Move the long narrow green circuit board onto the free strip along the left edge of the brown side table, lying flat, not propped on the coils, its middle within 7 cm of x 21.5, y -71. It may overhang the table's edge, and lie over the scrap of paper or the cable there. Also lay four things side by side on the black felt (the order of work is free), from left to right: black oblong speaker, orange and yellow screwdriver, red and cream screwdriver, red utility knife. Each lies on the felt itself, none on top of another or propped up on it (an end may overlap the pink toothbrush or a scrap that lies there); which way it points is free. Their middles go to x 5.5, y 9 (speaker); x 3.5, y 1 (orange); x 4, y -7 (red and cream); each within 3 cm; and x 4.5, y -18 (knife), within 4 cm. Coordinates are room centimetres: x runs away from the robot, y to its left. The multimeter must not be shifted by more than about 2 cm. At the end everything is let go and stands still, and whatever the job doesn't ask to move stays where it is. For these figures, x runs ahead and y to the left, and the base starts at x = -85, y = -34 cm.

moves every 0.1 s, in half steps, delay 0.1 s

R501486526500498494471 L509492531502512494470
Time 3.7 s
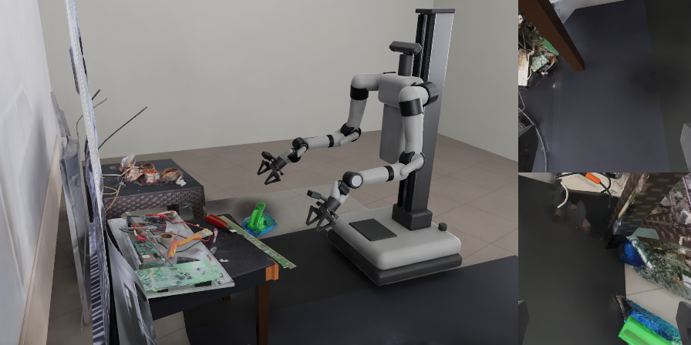C520 R501702785426565483461478589090e615650820 L551705660434567466469517594089e659651707

R497466548502494490470 L521484557504522489470
R491446586504492484484 L531478593506536483484
R490434605503490480500 L545482607507542477500
R490424612503488480500 L548478617505544476500
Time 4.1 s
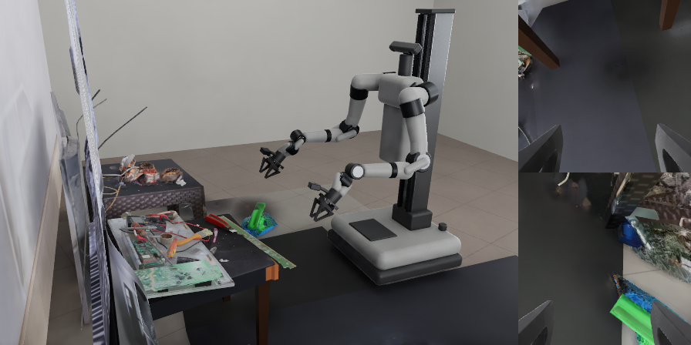C520 R503698797436574481455483588059e613647828 L554701675434573481489515598058e665650704

R490426610502488479500 L547474614502544477500
R494430607502490477500 L545472613500544477500
R493430609502490477500 L543470611499544474500
R491432602502490479500 L536462608498544478500
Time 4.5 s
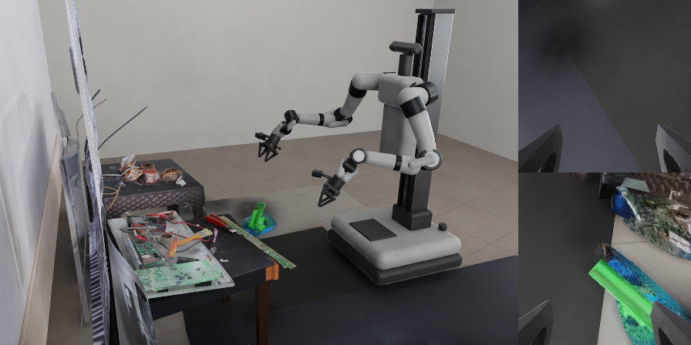C520 R502685818451584477446492584059e607634844 L564696702446584504524510597059e670646695

R493440602503494480500 L534460607497544480500
R496452573502496484500 L537464606494542476500
R496462550502496490500 L535462605493540478500
R500484517498496493500 L526460600492538482500
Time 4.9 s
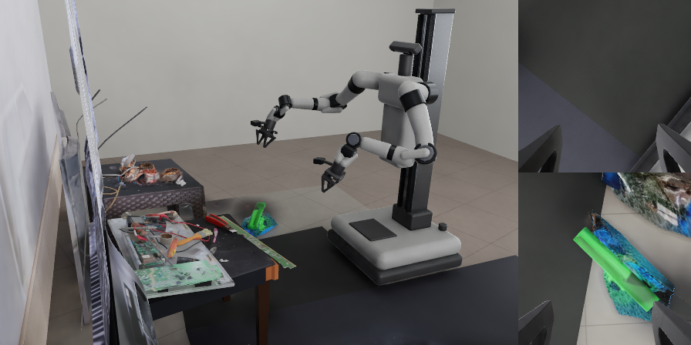C520 R501674838463590477443498582059e602619854 L574691726466592518555504584059e662637689

L521460598493536485500e416454500
R501502492 L513468571494528487500
R500502489 L505476543492518493500
R502502490 L498488516494508498500
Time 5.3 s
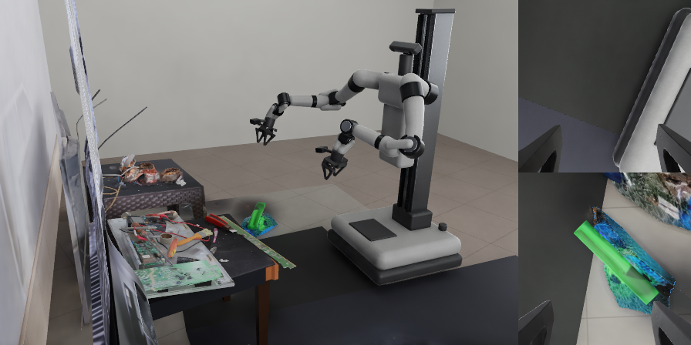C520 R501673840466591477443499582059e601616854 L580684745482596521573499568059e649630688

R500500494 L500498506
R500500496 L498502495
L500504494
L500502494
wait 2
B505501499
B510502499
B515503500
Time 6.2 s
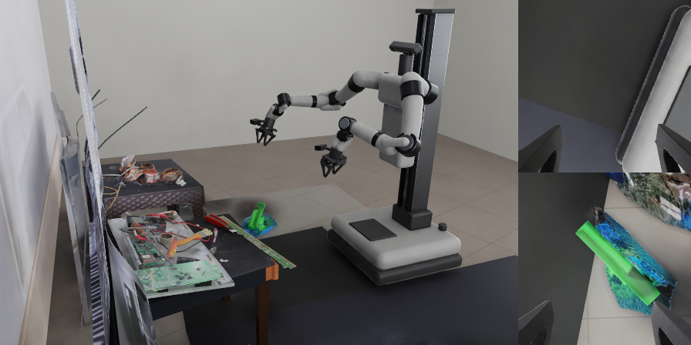C520 R501673839466591476442500582059e600616854 L579683747483596521575499566059e645629689

B518503500
B519504500
B519504500
B519504500
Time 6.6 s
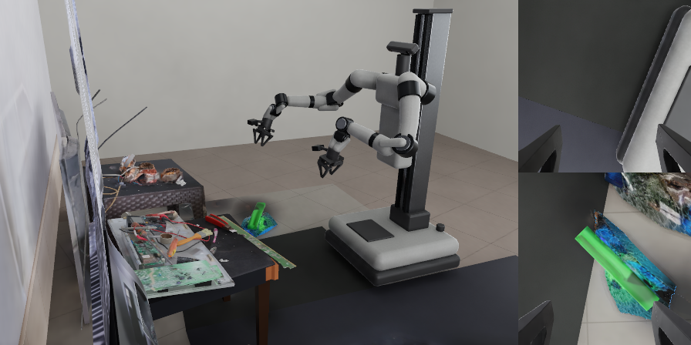C520 R497673837466591476442500582059e597616852 L575683745482596520575500566059e642629687

B519504500
B519504500
B519504500
B518504500
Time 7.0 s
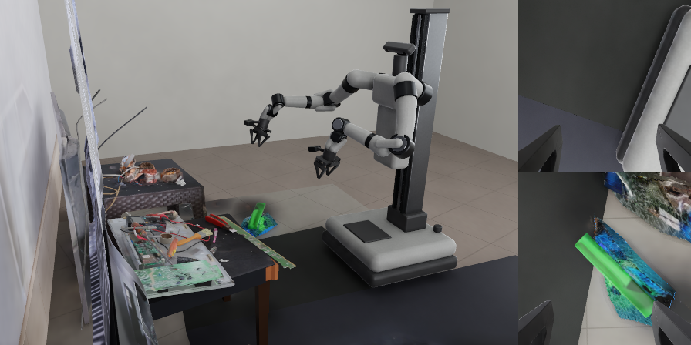C520 R493673834466591476442500582059e593616850 L571683742482596520575500566059e638629684

B518504500
B518504500
B519505500
B519505500
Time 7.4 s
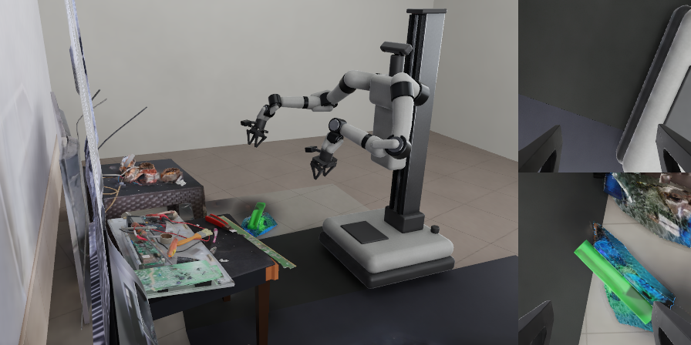C520 R489673832466591476442500582059e589616847 L567683740482596520575500566059e634629682

B519505500
B519504500
B519504500
B519504500
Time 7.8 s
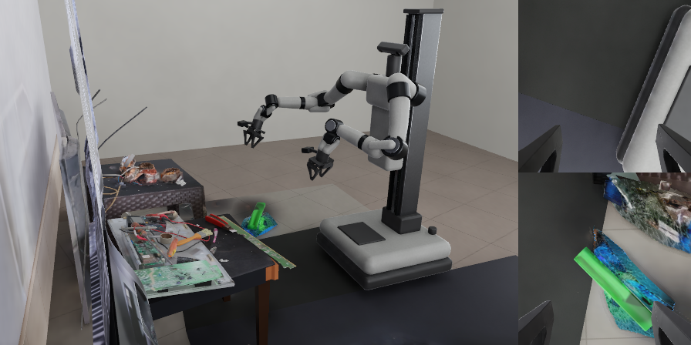C520 R485673829466591476442500582059e584616844 L563683737482596520575500566059e629629679

B519504500
B519504500
B518504500
B518504500
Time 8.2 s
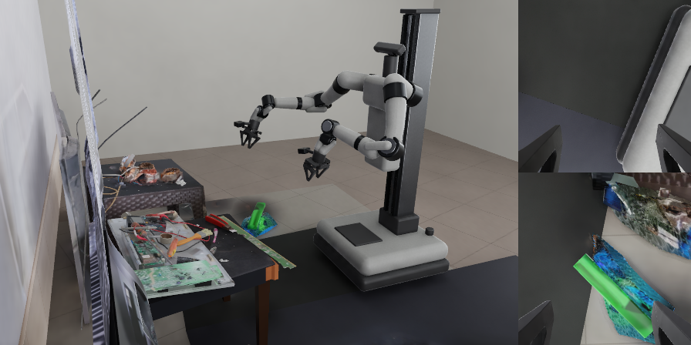C520 R481673827466591476442500582059e580616842 L558683735482596520575500566059e625629677

B518504500
B519504500
B519504500
B519504500
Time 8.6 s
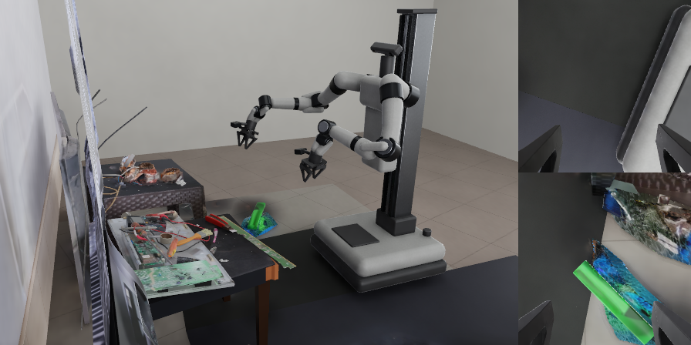C520 R477673824466591476442500582059e576616840 L554683732482596520575500566059e621629674

B519504500
B519505500
B519505500
B519505500
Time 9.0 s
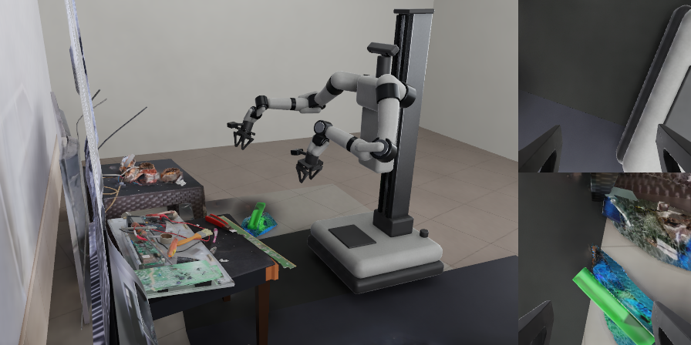C520 R472673822466591476442500582059e572616837 L550683730482596520575500566059e617629672

B519504500
B519504500
B518504500
B518504500
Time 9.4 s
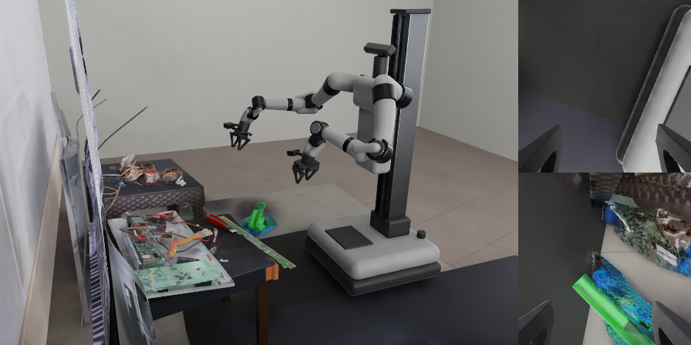C520 R468673819466591476442500582059e568616834 L546683727482596520575500566059e613629669

B518504500
B519504501
B519504500
B519504500
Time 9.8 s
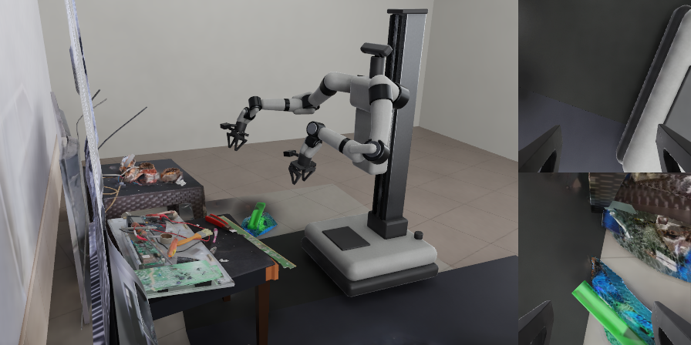C520 R464673817466591476442500582059e564616832 L542683725482596520575500566059e608629666

B519504500
B519504500
B519504500
B519504500
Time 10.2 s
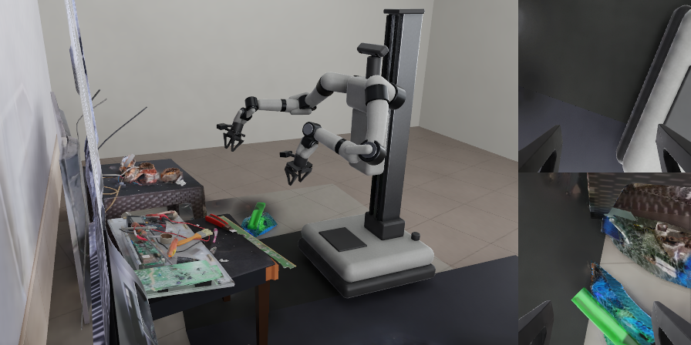C520 R460673814466591476442500582059e559616829 L538683722482596520575500566059e604629664

B519504500
B518504500
B518505500
B518505500
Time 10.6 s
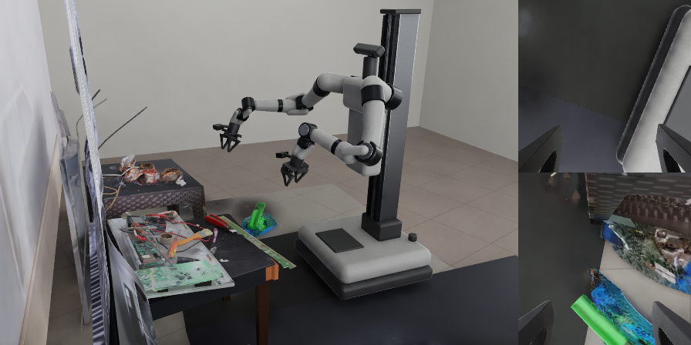C520 R456673812466591476442500582059e555616827 L533683720482596520575500566059e600629661

B519505500
B519504500
B519504500
B519504500
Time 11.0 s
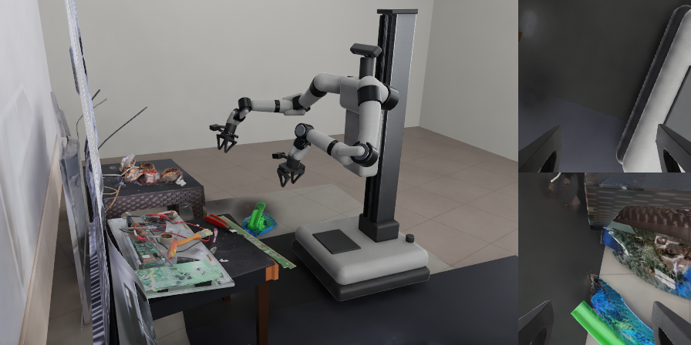C520 R451673809466591476442500582059e551616824 L529683717482596520575500566059e596629659

B519504500
B519504500
B519504500
B519504500
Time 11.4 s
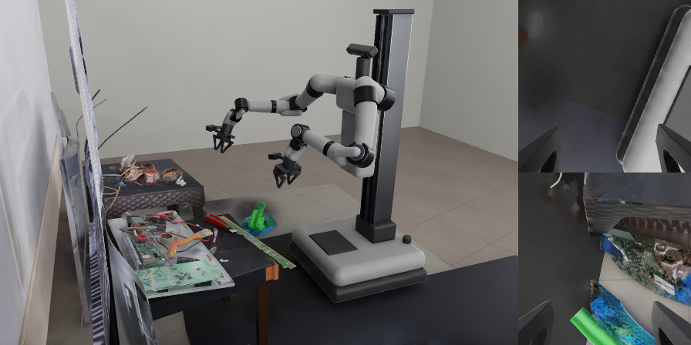C520 R447673806466591476442500582059e547616822 L525683714482596520575500566059e592629656

B519504501
B518504500
B518504500
B518504500
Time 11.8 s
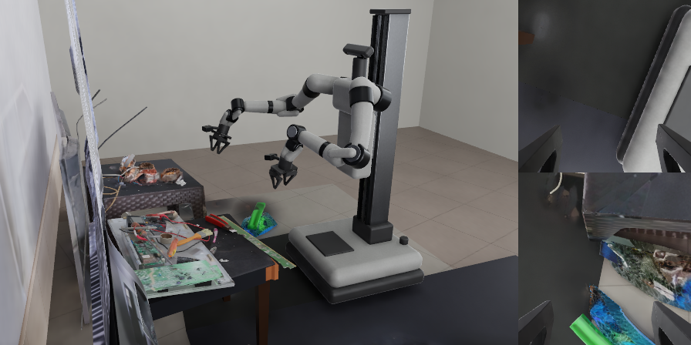C520 R443673804466591476442500582059e543616819 L521683712482596520575500566059e587629654

B519504500
B519505500
B519505500
B519505500
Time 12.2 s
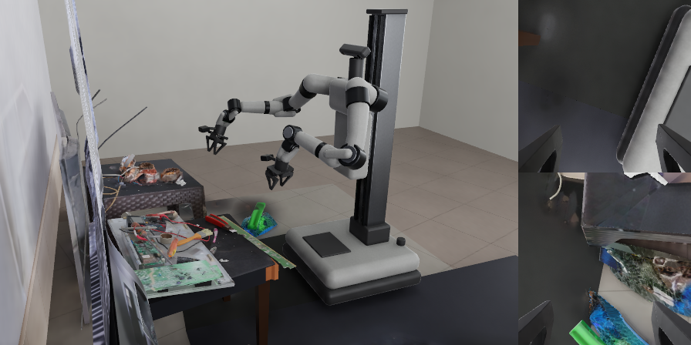C520 R439673801466591476442500582059e538616817 L517683709482596520575500566059e583629651

B519504500
B519504500
B519504500
B519504500
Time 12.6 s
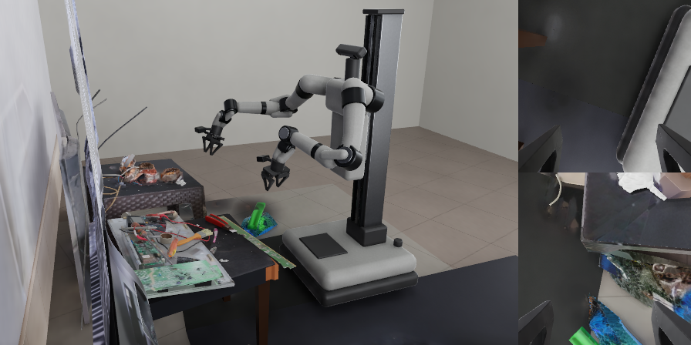C520 R435673799466591476442500582059e534616814 L512683707482596520575500566059e579629649

B518504500
B518504500
B518504500
B519504500
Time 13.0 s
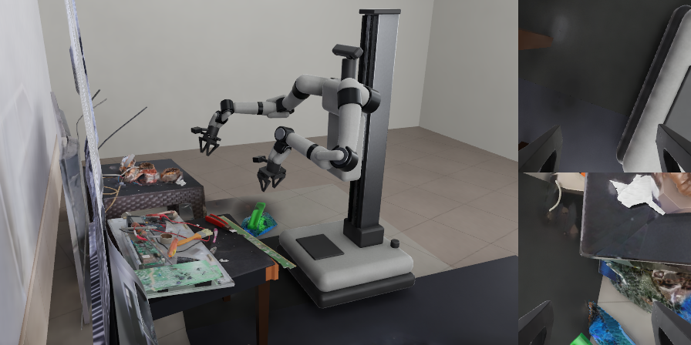C520 R431673796466591476442500582059e530616811 L508683704482596520575500566059e575629646

B519504500
B519504500
B519504500
B519504500
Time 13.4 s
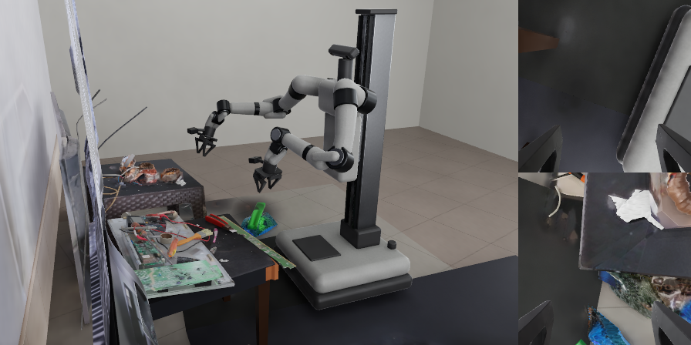C520 R426673794466591476442500582059e526616809 L504683702482596520575500566059e571629644

B519504500
B519504500
B519505500
B518505500
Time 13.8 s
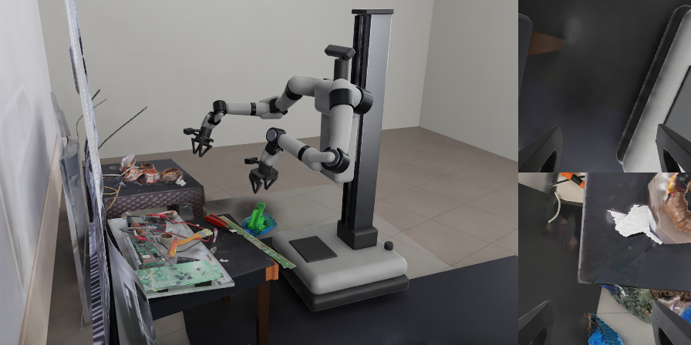C520 R422673791466591476442500582059e522616806 L500683699482596520575500566059e567629641

B518505500
B518504500
B519504500
B519504500
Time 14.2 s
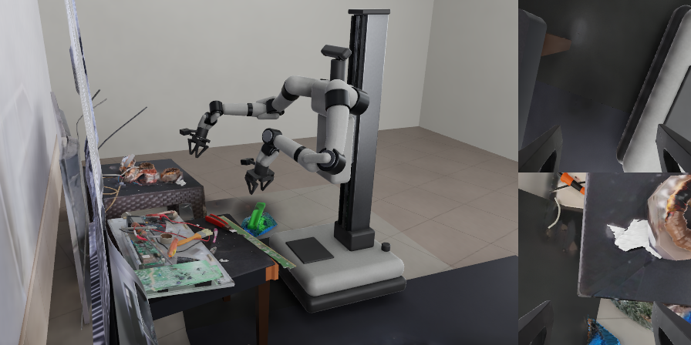C520 R418673788466591476442500582059e518616804 L496683696482596520575500566059e563629638

B519504501
B519504501
B519504500
B519504500
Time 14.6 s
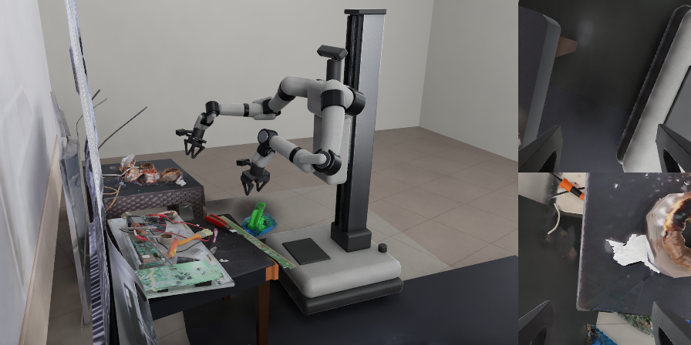C520 R414673786466591476442500582059e513616801 L492683694482596520575500566059e558629636

B519504500
B519504500
B518504500
B518504500
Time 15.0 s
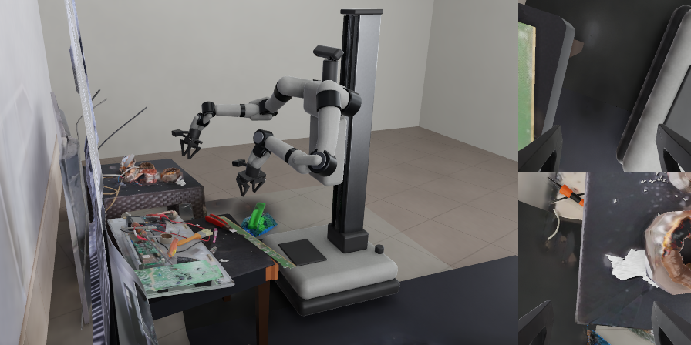C520 R410673783466591476442500582059e509616799 L487683691482596520575500566059e554629633

B518504500
B519504500
B519504500
B519505500
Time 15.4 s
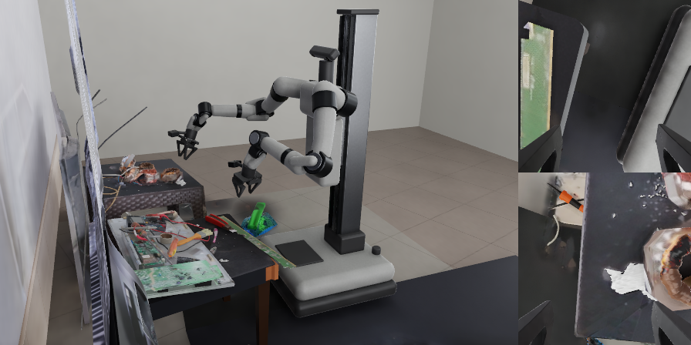C520 R406673781466591476442500582059e505616796 L483683689482596520575500566059e550629631

B519505500
B519505500
B519504500
B519504500
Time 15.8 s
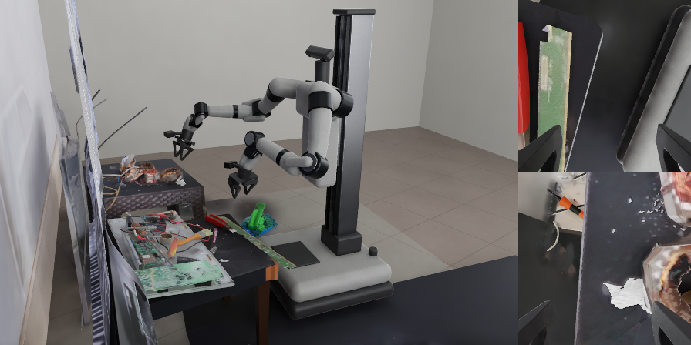C520 R401673778466591476442500582059e501616793 L479683686483596520575500566059e546629628

B519504500
B518504500
B518504500
B518504500
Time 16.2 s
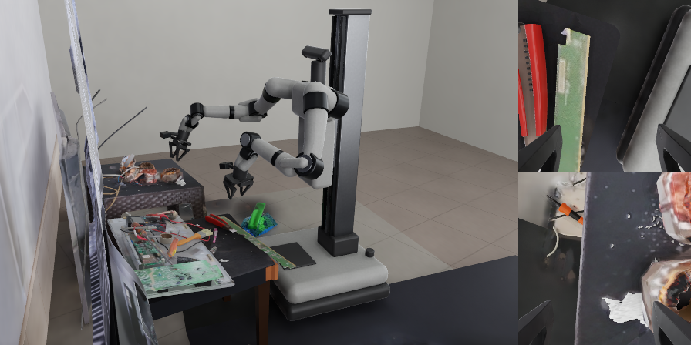C520 R397673776466591476442500582059e497616791 L475683684483596520575500566059e542629626

B519504500
B519504500
B519504500
B519504500
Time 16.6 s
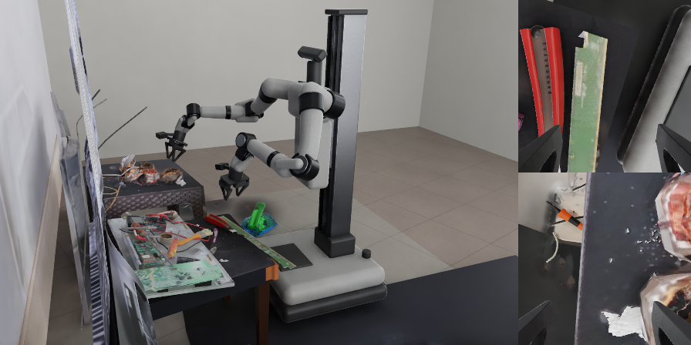C520 R393673773466591476442500582059e493616788 L471683681483596520575500566059e537629623

B519504500
B519504500
B519504500
B519505500
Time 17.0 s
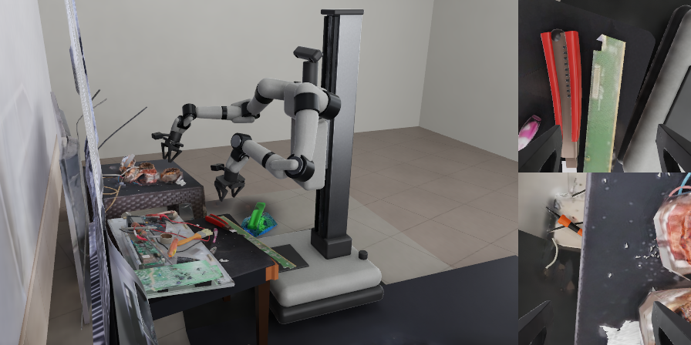C520 R389673771466591476442500582059e488616786 L467683679483596520575500566059e533629621

B514504500
B509503500
hold
hold
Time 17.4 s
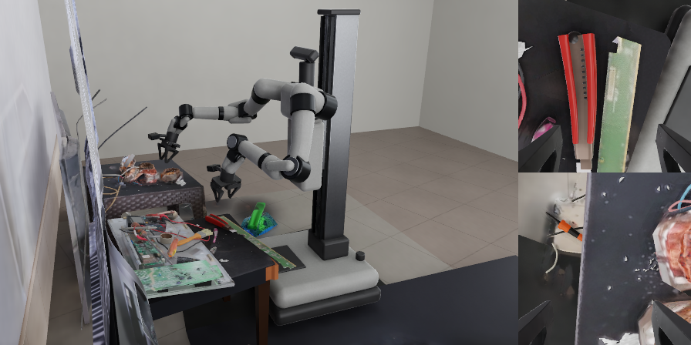C520 R386673768466591476442500582059e485616784 L463683677483596520575500566059e530629618

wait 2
L496510483
L492520465
L491524456498498499500
L490520460
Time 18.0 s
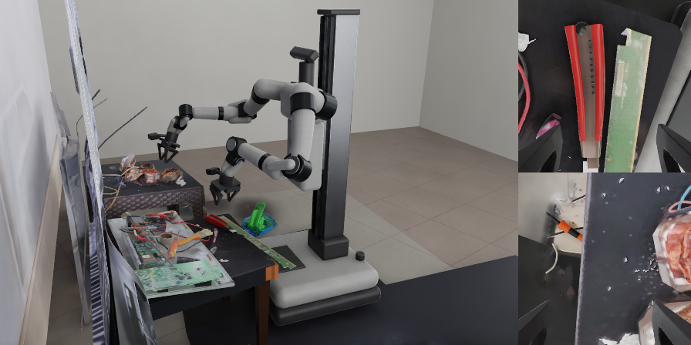C520 R386673768466591476442500582059e485616784 L463686672483596520575499566059e531627616

L493508480
L495500490
L494496498
L494496498
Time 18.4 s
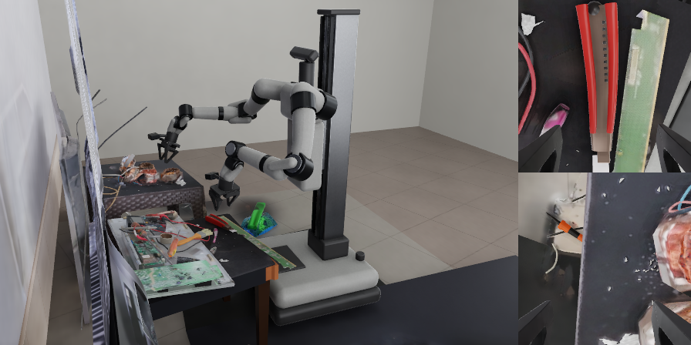C520 R386673768466591476442500582059e485616784 L463688669484597520574498567059e532625614

L496496499
L496496499
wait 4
L490522505
L483546511
L491540507
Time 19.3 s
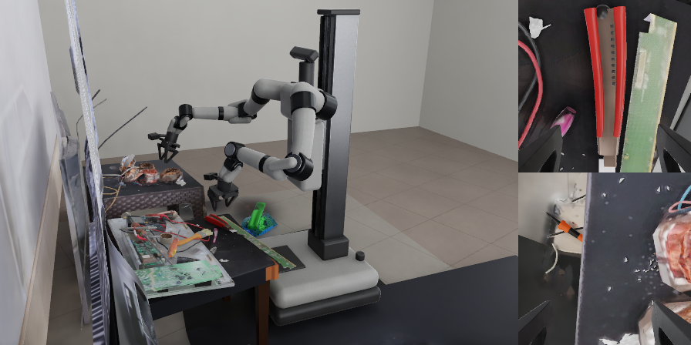C520 R386673768466591476442500582059e485616784 L460690668483597519574500567059e532625615

L501532520
L499534519
L499540515
L504528512
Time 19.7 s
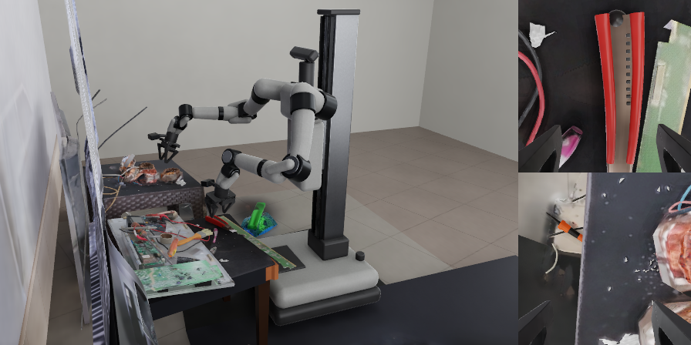C520 R386673768466591476442500582059e485616784 L458697669482597519574500568059e530627617

L501520513
L501522513e489498507
L504524512e489498507
L505518510
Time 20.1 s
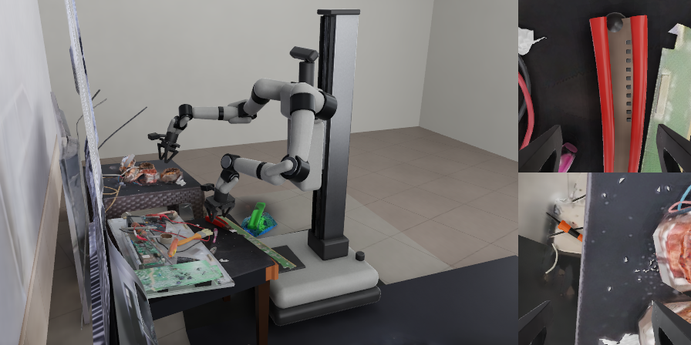C520 R386673768466591476442500582059e485616784 L458702670483597519574499567059e529628619

L496512509
L497514507
L501516509
L502512507
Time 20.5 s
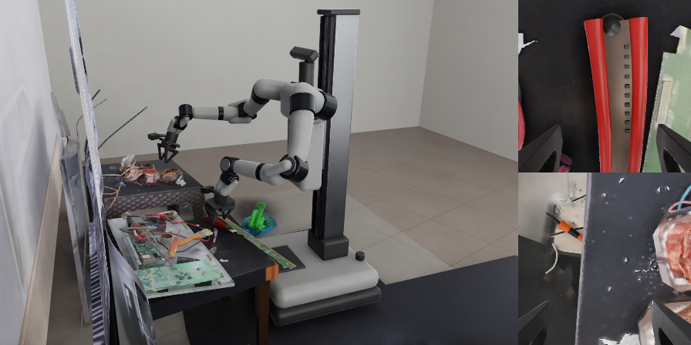C520 R386673768466591476442500582059e485616784 L457704670484597520574499567059e528629619

L503506508
L506506507
L506506507
L506506507
L506504507
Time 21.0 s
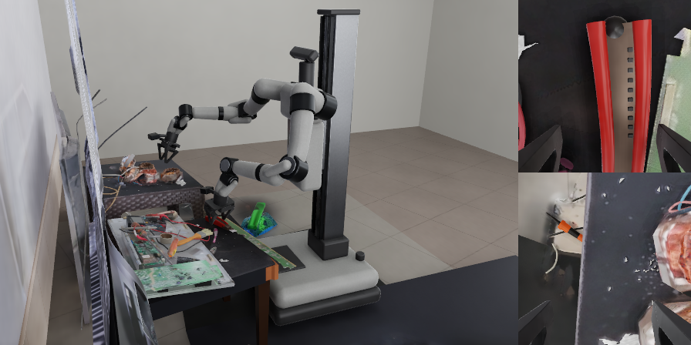C520 R386673768466591476442500582059e485616784 L457704671483597520574499567059e528629620

L502504505
hold
hold
hold
